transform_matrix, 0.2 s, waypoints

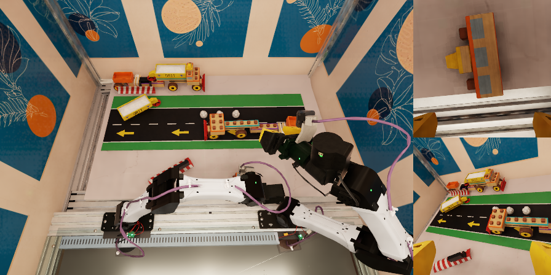R 170 -201 392, 84 44 -31, 31 -87 -38, 78. L 85 -139 82, 35 -2 -94, -10 -100 -2, 76. Camera -166 -1 943, 50 -1 -87, -1 -100 0
right matrix: 0.439 0.312 0.843 0.170 -0.220 -0.872 0.438 -0.201 0.871 -0.378 -0.313 0.392; gripper: 0.078
left matrix: 0.931 -0.098 0.352 0.085 -0.097 -0.995 -0.018 -0.139 0.352 -0.017 -0.936 0.082; gripper: 0.076

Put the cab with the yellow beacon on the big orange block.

right matrix: 0.421 0.344 0.839 0.166 -0.218 -0.860 0.461 -0.203 0.880 -0.377 -0.287 0.396; gripper: 0.079
left matrix: 0.880 0.020 0.475 0.074 0.008 -1.000 0.028 -0.140 0.475 -0.021 -0.880 0.078; gripper: 0.077
